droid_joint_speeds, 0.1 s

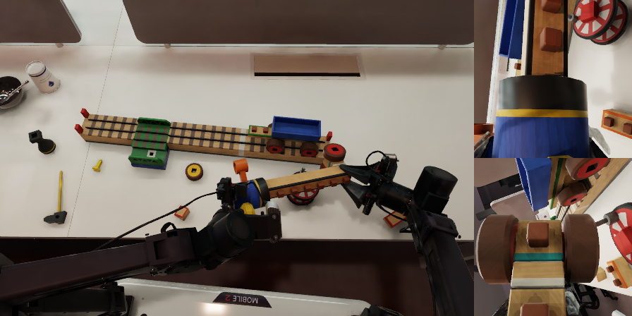R joints -13 74 41 -5 -67 71, 326 -216 187, 51 82 -26, -40 -5 -92, 31. L joints -68 76 62 -28 -37 40, 239 7 216, 75 -33 -57, -64 -16 -75, 64. Camera 15 5 878, 43 4 -90, 8 -100 0

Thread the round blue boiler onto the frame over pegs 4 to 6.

[-0.01, 0.03, 0.01, -0.01, -0.02, -0.03, 1.00, -0.01, 0.01, 0.01, 0.00, -0.01, -0.01, 0.73]
